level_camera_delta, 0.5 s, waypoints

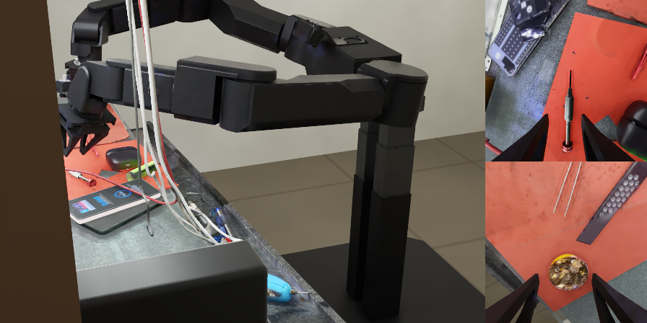R -372 601 1701, -7 99 -13, -99 -5 15, 60. L -332 580 1347, -37 92 11, 70 20 69, 36. Base. Camera 649, 0 41 91, 100 0 0

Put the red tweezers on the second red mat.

R514493434503481501491 L544471490503489503520 B500500501
